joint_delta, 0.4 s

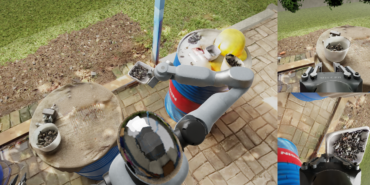R joints -136 -10 90 122 -15 -26 -59, 465 -369 100, 51 -10 -85, 82 34 46, 7. L joints 154 -53 -116 -121 -61 28 45, 297 481 193, 76 -26 -59, -33 -94 -1, 34. Camera -81 80 1117, 42 -28 -87, -55 -83 0

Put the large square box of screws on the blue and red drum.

R501536499380506457482493 L513520487504512497512498
